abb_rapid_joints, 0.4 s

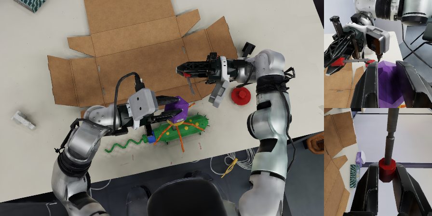R joints -80 -43 32 72 -93 -91 -58, 356 -77 217, 23 97 -2, 1 1 100, 13. L joints -64 39 -15 -17 -55 57 -47, 262 -40 255, 2 -97 -24, -100 -1 -2, 20. Camera 76 37 933, 27 -6 -96, -23 -97 0
T_ROB_R: MoveAbsJ [-79.9,-42.7,32.4,71.7,-92.5,-91.5,-58.0], vmax, fine, tool0;
T_ROB_R: g_MoveTo 13.3;
T_ROB_L: MoveAbsJ [-64.3,39.4,-15.0,-16.7,-55.3,57.2,-46.6], vmax, fine, tool0;
T_ROB_L: g_MoveTo 20.5;

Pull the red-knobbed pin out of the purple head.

T_ROB_R: MoveAbsJ [-58.8,-62.1,41.2,38.8,-29.9,-81.6,-16.5], vmax, fine, tool0;
T_ROB_R: g_MoveTo 0.0;
T_ROB_L: MoveAbsJ [-63.5,39.7,-15.6,-16.8,-55.4,57.7,-47.1], vmax, fine, tool0;
T_ROB_L: g_MoveTo 19.9;
